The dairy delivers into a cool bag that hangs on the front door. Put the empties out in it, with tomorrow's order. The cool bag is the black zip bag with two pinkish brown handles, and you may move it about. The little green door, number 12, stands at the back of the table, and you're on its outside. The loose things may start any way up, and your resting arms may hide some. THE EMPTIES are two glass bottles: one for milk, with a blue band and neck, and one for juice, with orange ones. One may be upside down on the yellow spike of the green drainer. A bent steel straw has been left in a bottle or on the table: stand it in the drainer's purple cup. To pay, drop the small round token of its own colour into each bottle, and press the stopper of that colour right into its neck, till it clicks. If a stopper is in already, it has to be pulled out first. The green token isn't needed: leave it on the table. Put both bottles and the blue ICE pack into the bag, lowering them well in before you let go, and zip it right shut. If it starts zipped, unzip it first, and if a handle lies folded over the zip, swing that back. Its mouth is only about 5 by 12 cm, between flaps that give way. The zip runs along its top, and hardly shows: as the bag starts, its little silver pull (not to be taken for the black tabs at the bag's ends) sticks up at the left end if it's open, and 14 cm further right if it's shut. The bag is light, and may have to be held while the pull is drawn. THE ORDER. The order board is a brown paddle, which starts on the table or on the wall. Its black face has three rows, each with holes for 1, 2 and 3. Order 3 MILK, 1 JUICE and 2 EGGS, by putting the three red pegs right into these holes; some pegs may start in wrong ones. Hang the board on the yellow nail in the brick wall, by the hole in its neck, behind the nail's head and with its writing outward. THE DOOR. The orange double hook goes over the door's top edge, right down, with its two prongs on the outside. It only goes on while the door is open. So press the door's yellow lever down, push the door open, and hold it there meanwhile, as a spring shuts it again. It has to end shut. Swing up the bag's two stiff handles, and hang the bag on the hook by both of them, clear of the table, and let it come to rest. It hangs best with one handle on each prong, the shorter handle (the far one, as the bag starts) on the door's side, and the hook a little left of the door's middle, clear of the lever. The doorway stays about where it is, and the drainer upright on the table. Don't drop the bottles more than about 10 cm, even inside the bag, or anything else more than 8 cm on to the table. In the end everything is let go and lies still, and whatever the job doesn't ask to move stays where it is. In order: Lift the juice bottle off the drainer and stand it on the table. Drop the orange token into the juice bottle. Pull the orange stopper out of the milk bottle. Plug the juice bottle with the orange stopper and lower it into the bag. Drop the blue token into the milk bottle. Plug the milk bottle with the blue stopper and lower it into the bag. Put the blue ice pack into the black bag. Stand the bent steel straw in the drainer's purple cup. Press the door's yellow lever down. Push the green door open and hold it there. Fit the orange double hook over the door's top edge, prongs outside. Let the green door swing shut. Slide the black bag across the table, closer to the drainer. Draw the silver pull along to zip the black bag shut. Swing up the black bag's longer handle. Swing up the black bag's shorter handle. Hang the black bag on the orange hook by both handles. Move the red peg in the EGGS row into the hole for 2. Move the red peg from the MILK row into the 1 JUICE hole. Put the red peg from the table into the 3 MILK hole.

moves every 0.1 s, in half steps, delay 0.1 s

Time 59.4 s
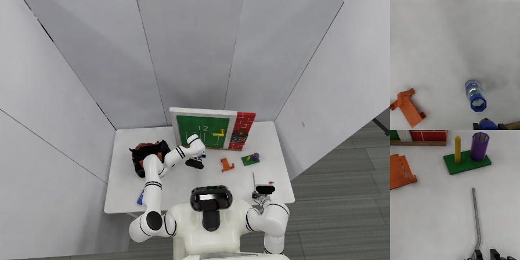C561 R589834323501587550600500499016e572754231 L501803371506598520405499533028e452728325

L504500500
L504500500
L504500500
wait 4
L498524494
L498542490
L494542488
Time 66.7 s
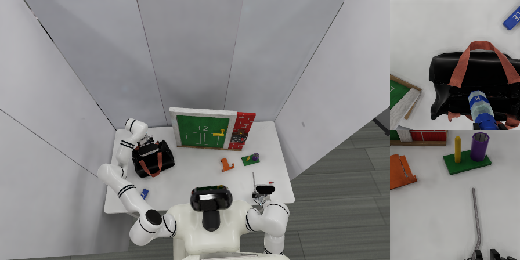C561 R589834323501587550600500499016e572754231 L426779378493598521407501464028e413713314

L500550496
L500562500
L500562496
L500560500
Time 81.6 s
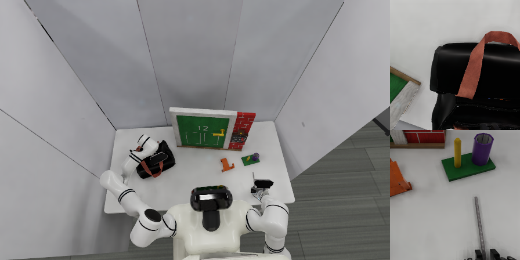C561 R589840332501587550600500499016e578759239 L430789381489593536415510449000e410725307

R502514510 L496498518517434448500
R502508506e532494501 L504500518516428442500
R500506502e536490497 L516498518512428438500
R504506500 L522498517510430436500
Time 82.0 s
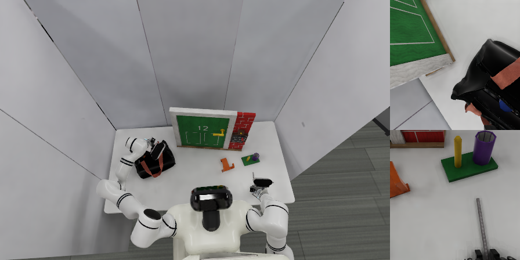C561 R588842334500586550600501498015e581759241 L431788385506589546463544419000e408731301

R504506498 L534500517504432434500
R502506496 L542500517500434430500
R500504494498500500485e520494499 L552498517496436428500
R500504494498500500485e524492499 L558500516492438428500e542558489
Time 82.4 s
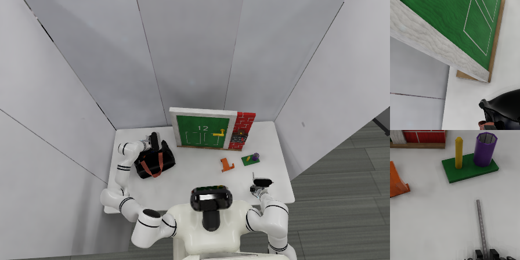C561 R589842334501586551600501498007e583759240 L439787389525580554531546417000e412741297

R502504496500498498493 L570500516488442428500e552556495
L578502514484444426500
L588500514480446423500
L596498515476448421500
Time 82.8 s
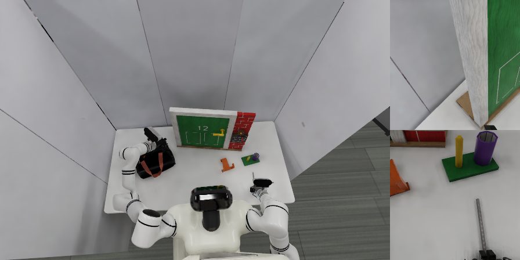C561 R589842334501586551600500499004e585758240 L454786392541568560579505440000e422751295

Re518496502 L606496515472454421500
Re518496502 L610496515470458423500
L610496513472464429500
L608498511472470435500
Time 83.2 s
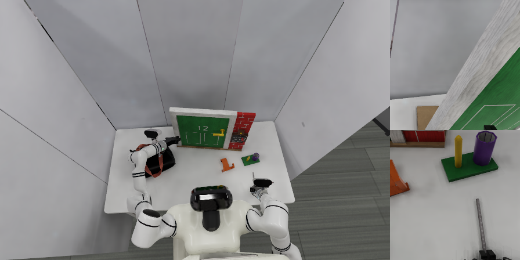C561 R589842334501586551600500499004e587757240 L475785395556554563581448472000e435759294

L592498508475476447500
L580496508479482455500e528510493
L558498508485486468500e508506492
L538500505489490478500
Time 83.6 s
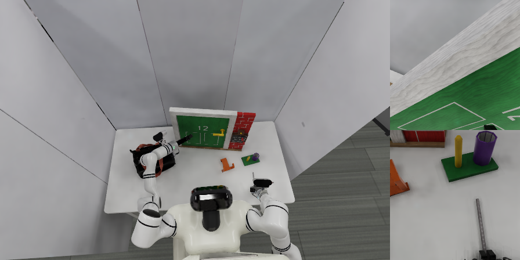C561 R589843334501586551600500499004e587757240 L492784396563544564561421494000e444762293

L516500504494494488500
L508502500
hold
hold
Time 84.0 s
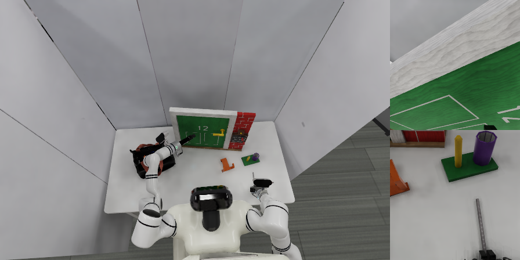C561 R589843334501586551600500499004e587757240 L494784396564542564557418497000e445762293

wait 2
R500466500498498498496
R500430502500496498496
R503410522508480486496
R505414528509464476496
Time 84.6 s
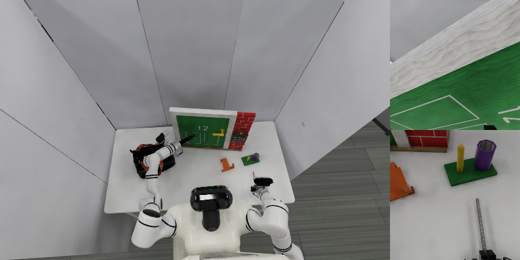C561 R589833334501586551600496505004e591755240 L494784396564542564557418497000e445762293

R503422542511444464496
R505424554515428454496e562478520
R506430558517424448496e557476524
R504430562517426446496
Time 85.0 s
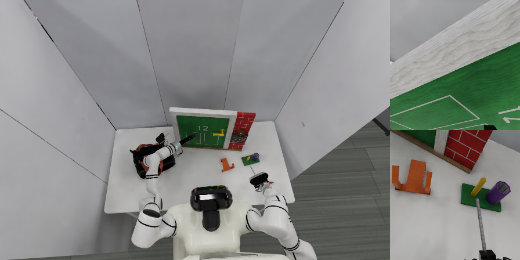C561 R591819342502582558581464547004e602750243 L494784397564542564557418497000e445762293

R502434562518424442496
R502438562518424440496
R502444560518428438496e541476531
R500446560518428436496e527482529
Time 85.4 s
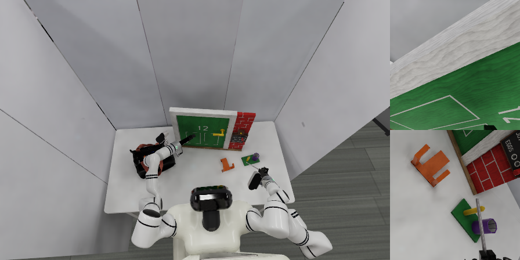C561 R592808353503574567521434572004e614744250 L494784397564542564557418497000e445762293

R498454560518434438496
R500458560518434434496
R500464558516436432496
R500468558516438430496e505502522
